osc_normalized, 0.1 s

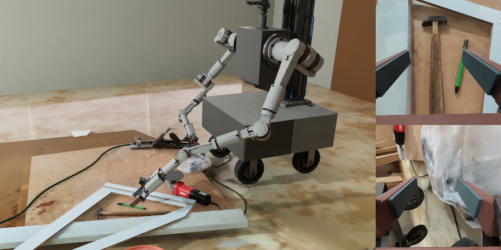R 318 -122 53, -1 84 -54, 0 -54 -84, 62. L 797 314 74, 68 -23 -70, -33 -94 -1, 77. Camera 1020 1682 937, -32 -88 -34, -94 34 0

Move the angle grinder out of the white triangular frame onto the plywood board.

[-0.010, 0.009, 0.004, 0.003, 0.002, 0.005, -0.58, 0.000, 0.000, 0.000, 0.000, 0.000, 0.000, -1.00]
